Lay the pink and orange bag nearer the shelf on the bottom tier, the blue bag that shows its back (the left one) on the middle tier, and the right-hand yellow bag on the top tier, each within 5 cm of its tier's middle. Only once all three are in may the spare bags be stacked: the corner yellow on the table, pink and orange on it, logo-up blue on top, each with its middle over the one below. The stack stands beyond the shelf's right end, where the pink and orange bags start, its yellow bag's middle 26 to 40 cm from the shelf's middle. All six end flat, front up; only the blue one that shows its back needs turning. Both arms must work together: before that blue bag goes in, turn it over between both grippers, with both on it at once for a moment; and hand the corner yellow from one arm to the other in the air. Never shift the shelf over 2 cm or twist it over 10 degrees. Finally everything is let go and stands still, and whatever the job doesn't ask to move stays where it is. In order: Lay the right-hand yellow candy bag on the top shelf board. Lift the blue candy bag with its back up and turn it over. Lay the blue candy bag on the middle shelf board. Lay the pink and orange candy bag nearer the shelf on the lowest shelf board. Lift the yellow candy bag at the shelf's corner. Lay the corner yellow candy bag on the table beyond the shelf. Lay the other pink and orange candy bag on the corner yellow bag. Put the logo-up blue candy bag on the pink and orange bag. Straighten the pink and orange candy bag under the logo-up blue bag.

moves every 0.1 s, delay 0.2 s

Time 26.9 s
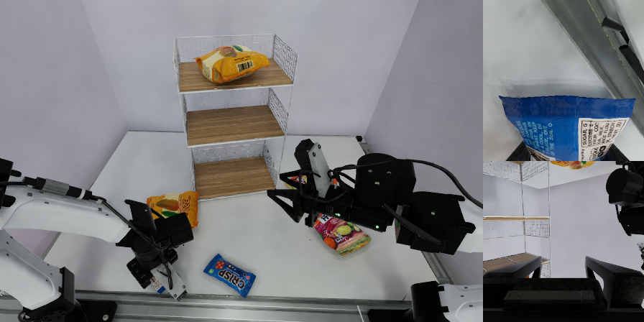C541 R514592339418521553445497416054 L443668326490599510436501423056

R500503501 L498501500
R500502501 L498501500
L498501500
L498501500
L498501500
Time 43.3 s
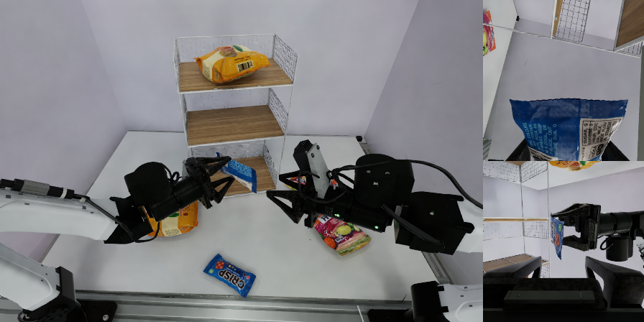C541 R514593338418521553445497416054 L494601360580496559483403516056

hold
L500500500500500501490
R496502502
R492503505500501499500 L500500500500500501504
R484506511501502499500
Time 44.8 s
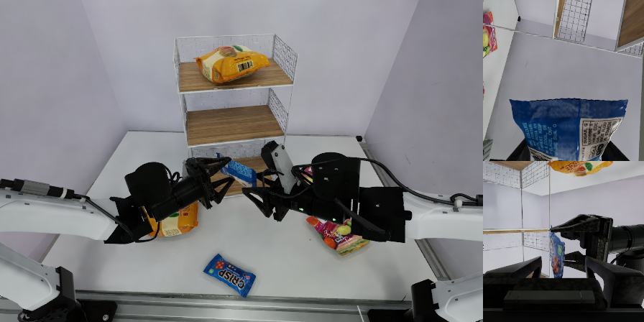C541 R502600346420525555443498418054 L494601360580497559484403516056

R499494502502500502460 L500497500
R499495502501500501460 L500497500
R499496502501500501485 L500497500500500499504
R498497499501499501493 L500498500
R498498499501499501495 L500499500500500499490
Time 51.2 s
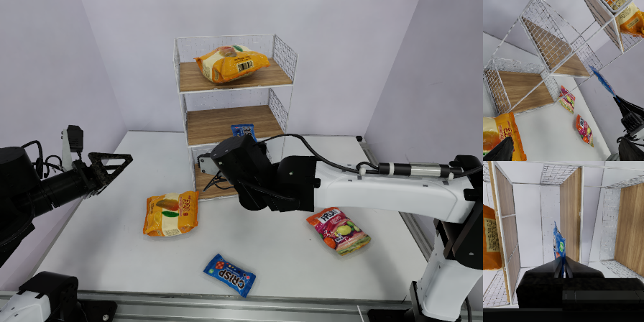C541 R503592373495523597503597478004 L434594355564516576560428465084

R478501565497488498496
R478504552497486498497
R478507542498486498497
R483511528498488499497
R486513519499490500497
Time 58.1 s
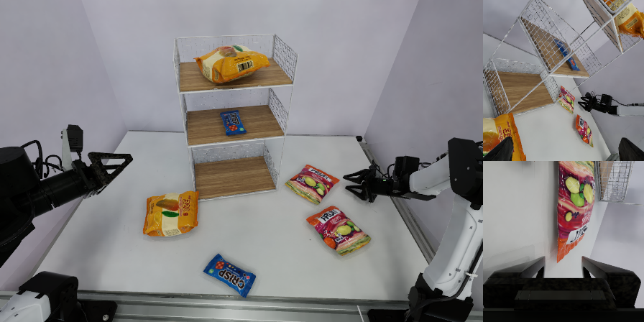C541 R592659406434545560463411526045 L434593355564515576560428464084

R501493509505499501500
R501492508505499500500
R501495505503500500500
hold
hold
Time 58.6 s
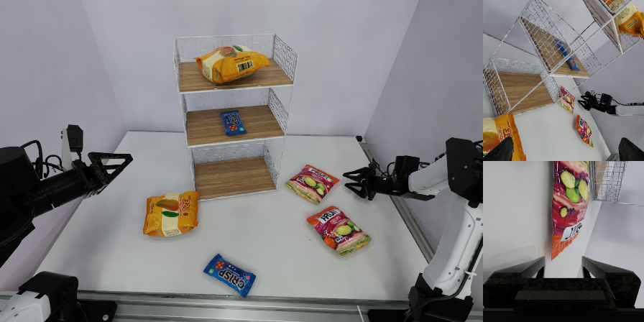C541 R592657408432541561464409521045 L434593355564515576560428464084

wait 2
R499506500
R498510502
R494516505
R490519508
R485514511
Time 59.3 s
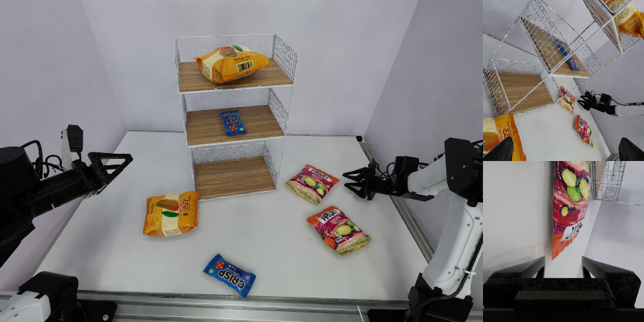C541 R592659409432541561465409522045 L434593355564515576560428464084

R481507515
R478506515
R478506514499502498500
R483507511498503498500
R488507509498503498500
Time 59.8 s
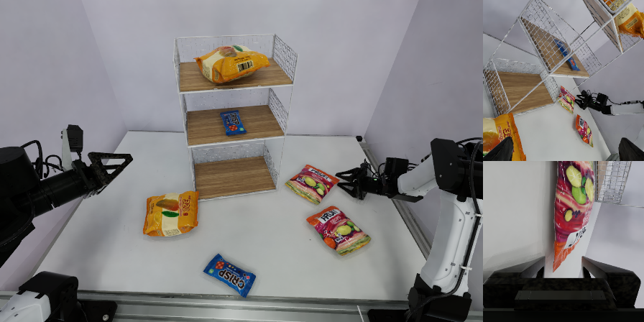C541 R587662413430539560465408519045 L434593355564515576559428464084

R494507506498503498500
R497507503498503498500
R498507501498503497460
R498507500498502497460
R498507500498502498471
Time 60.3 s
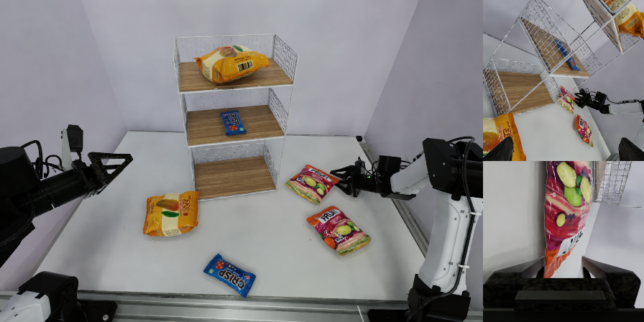C541 R584662416431539561466408519037 L434593355564515576559428464084

R497506499498501498491
R497506499498501498491
R498505499499501498492
R499499499
R500493499
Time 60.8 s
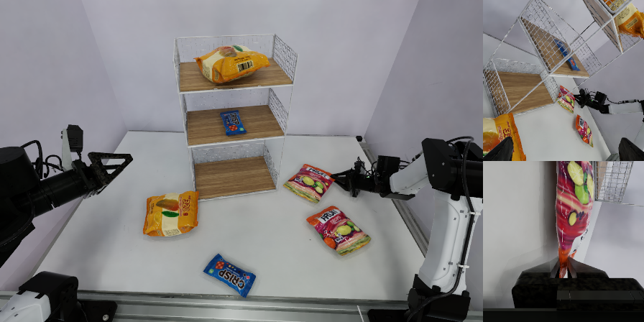C541 R583662416432539561466408521009 L434593355564515576559428464084

R501478499
R501463499
R501457499
R501453500
R500458503505498500492
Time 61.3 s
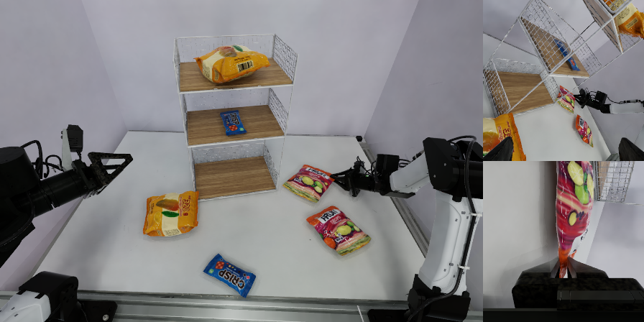C541 R583661415434543561464410525009 L434593355564515576559428464084

R500465503506497501492
R499471503506497501492
R499472503506497502492
R499471504507497502492
R499470505508497502492
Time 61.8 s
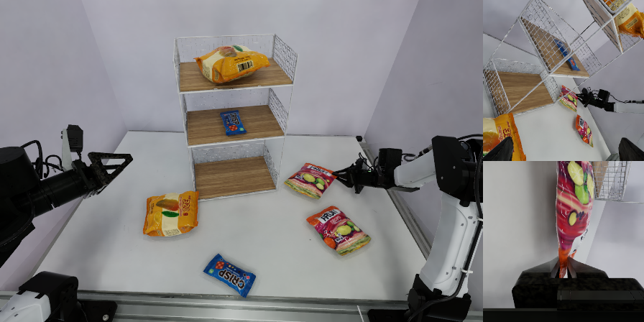C541 R583658415435547560463412529009 L434593355564515576559428464084

R499471505508497501492
R499475504507497502492
R498485501504497502492
R498497498
R499504498
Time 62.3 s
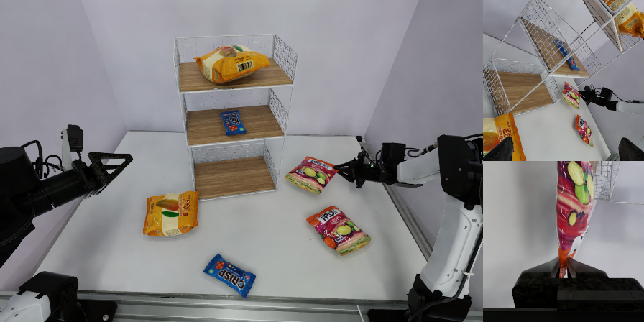C541 R583650416434542562463410522009 L434593355564515576559428464084

R500505498
R501506499
R501506499
R501506499
R501505499
R501506499
R501505499
R501505499
R504501498498503500492 L500505502498500501484
R506496496497504500492 L500510505496501503484
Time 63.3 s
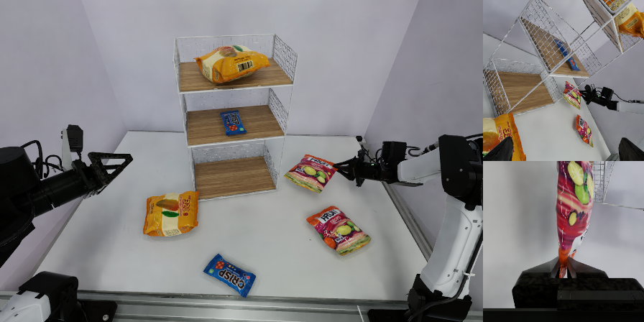C541 R582649416432541561464409521009 L434593355564515576559428464084

R513483489493508500492 L498524510491504505489
R519470482490513500492 L496535515487507508500
R526453469487519500492 L492548516481512508500
R531442459485523501492 L491555514478517506500
R531446445481527502492 L489553508478519500500
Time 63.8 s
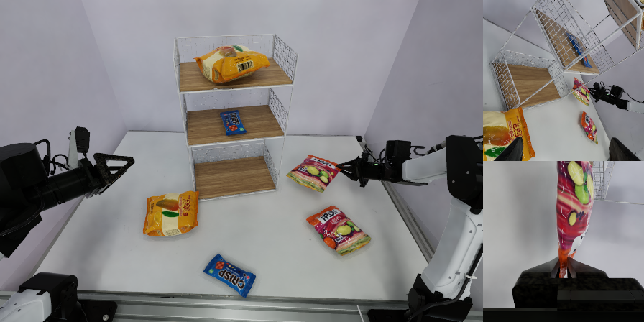C541 R585645413435544562465410527009 L432601360563525573562427472069

R531458435477529503492 L489546504480521495500
R522478428473529504492 L489539500485520490500
R516492425472528504492 L489534499488518487500
R501511435472524501492 L491534496491515485500
R492523444473521499492 L492535495491513484500
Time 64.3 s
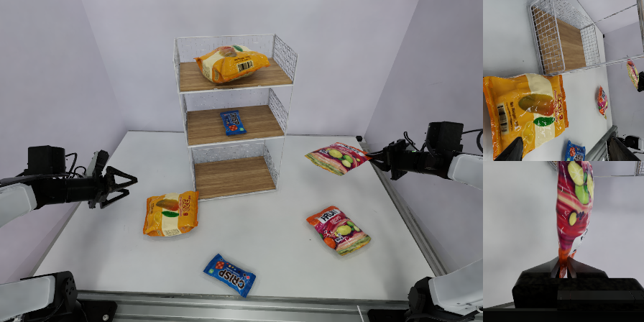C541 R595619395454550573475414544009 L423628366572548550557418496069

R476534464476516493492 L494531494494511483500
R463540477479511489492 L495527495496509482500
R456538486485508485492 L497518496499507483500
R457533491491508482492 L499511498501506485500
R459528493497509481492 L501500500504504488500
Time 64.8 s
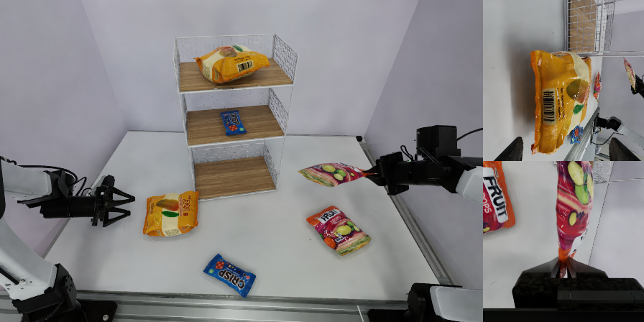C541 R584623379466568565476427564009 L418649364584542534542410509069

R460523494502510481492 L502494501505503490500
R460514491509510483492 L502488502505501492500
R460506490515510485492 L502486503503501493500
R460497486520510488492 L501485503502500494500
R460493484523511490492 L501486503501500494500
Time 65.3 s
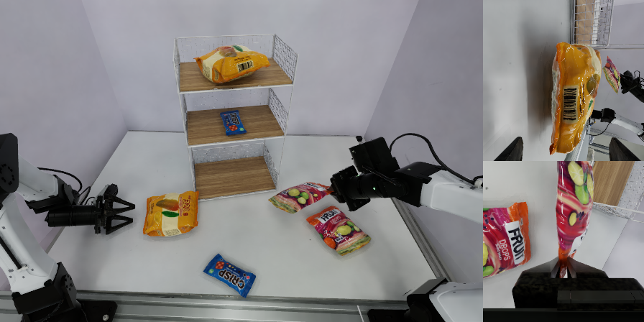C541 R560633371477577560456437564009 L417655363589535530535407507069

R462488486524512494492 L502487502501499494500
R465485490525513498492 L502487502500499494500
R468484504523516503492 L501489502500499495500
R468482516522517507492 L501491501500500496500
R467483535520519511492 L501495500
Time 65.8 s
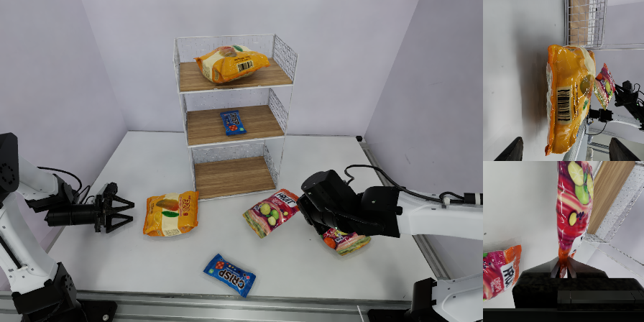C541 R538634359480567572446431549009 L417653364590532530532406505069

R464480548519520514492 L501498499
R463482557518520517492 L501501498
R464486559517519518492 L500502499
R470493561516519518492
R473498560516519517492
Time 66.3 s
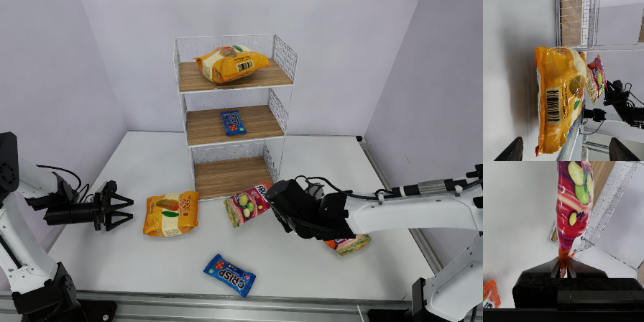C541 R522637369484556581456423545009 L417651364591529530529404505069

R475502559516519517492
R478505558516518517492
R484509556516518517492
R488511554516518517492
R494512546515517516492
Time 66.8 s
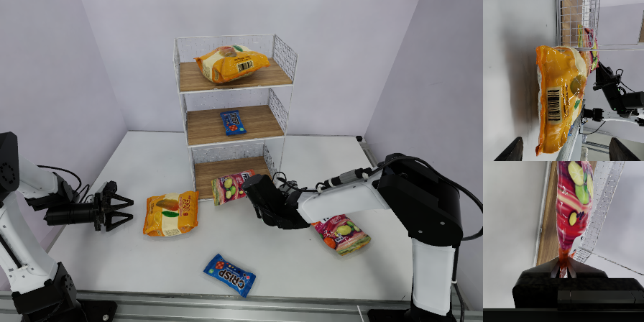C541 R510648388488548587472414543009 L418651364591529530529404505069

R497511539514515515492
R501505528512513513492
R504505520510512509492
R507503513508510505492
R508504509506510503492
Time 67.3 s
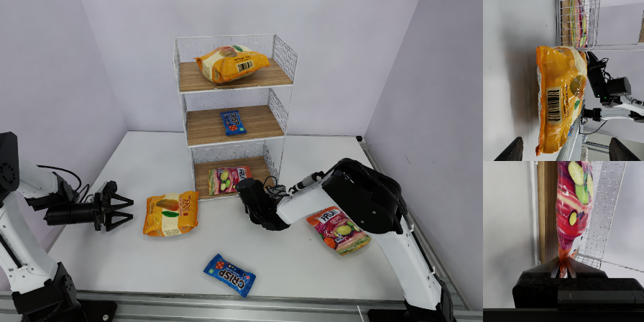C541 R506659401491539592488408538009 L417651364591529530529404505069

R510502507505509501492
R510501506504509500492
R511501505503508500492
R511500505503508499492
R511500504503508499492
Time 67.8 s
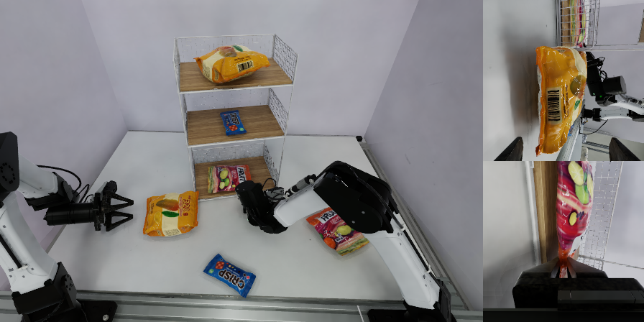C541 R505660403491535593493406535009 L417651364591529530529404505069

R511500504503508499492
R511500504503508499492
R510500504502508499492
R509499503502506499492
R507499502501505499492
R505498501501503499492
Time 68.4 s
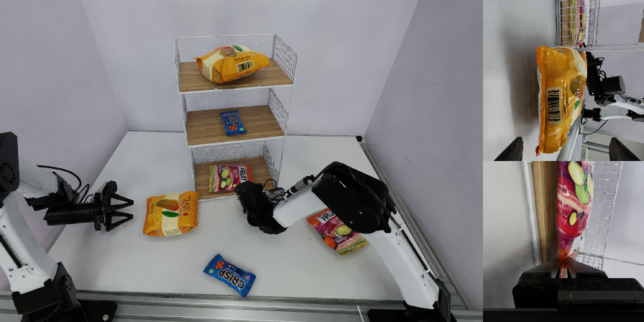C541 R506661404494534594494406533009 L417651364591529530529404505069

R503499500
hold
hold
R498499500
R498499500
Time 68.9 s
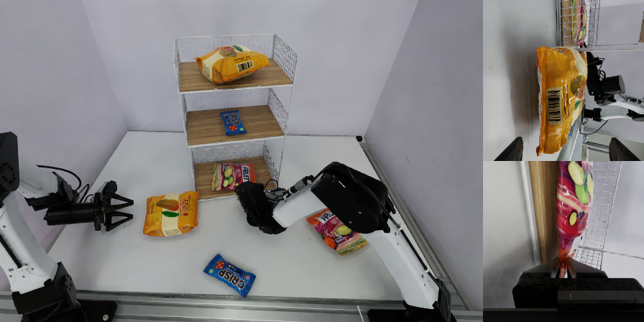C541 R508661404498532595494406532009 L417651364591529530529405505069

R498499500
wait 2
R498499500
hold
R498499500500499501528 L501503500
R498499500500499501528 L503506500
R499499500500499501524 L505513500
R500504498 L509518499
R501505498498499498500 L513519497497500499500
R501505498 L516516495496500499500
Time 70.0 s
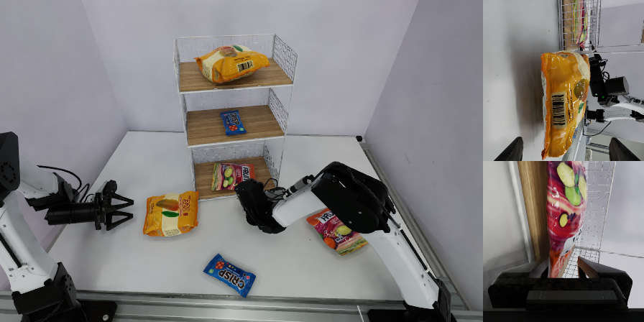C541 R508659405498531595496405531035 L417653366590530532531405503069

R501504494 L517511496497500499500
R501503490 L515507498
R501499481498498498500 L515504499
R502496473497497498500 L514501500
R503486465495491499500 L515498499
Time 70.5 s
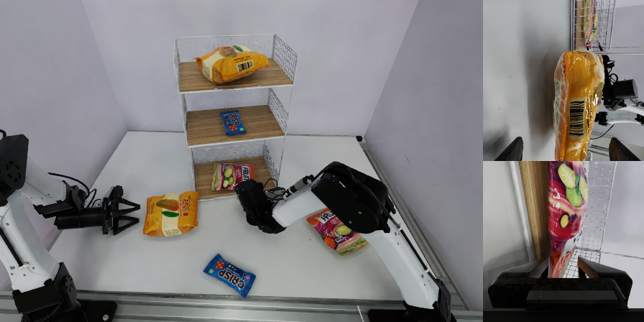C541 R507659405498531595496405531035 L420658366590531531531405506069

R501476461494485499500 L515496499
R500460461493476501500 L515494499
R497447464493469504500 L515494499
R494441460494461504535 L513495498
R493443455495455502535 L512495498
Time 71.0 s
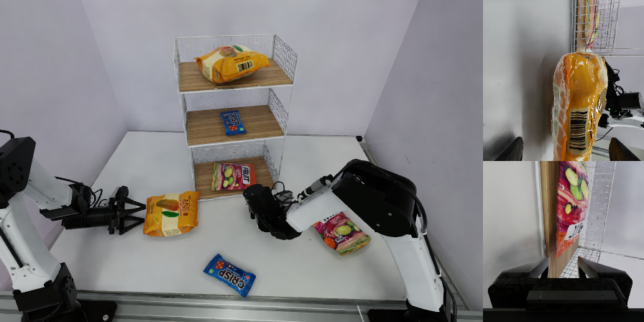C541 R510654393485538591492408537035 L424659366590531531530405507069

R495450446497452500523 L509495497
R494455436499449499500 L507496496
R495460427501448499500 L506496495501501499460
R497463423503448499500 L506497494500501499460
R502468423505449500500 L506497493500501499460
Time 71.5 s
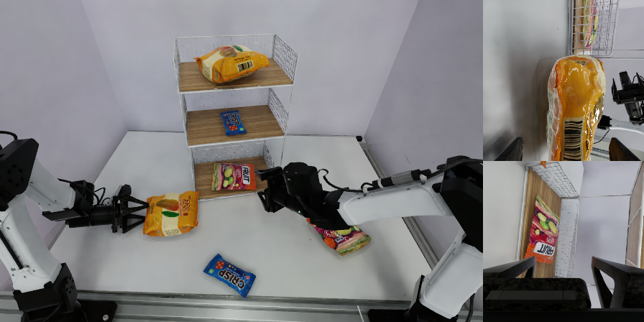C541 R510629377441538571483408535069 L426659368590531532530405507061

R506472424506450500500 L506497493500501499470
R508480433506456500500 L506497493500501499476
R509486441505461501500 L504496497501501499494
R506494453504470500500 L503497498
R506501464503477500500 L502497499
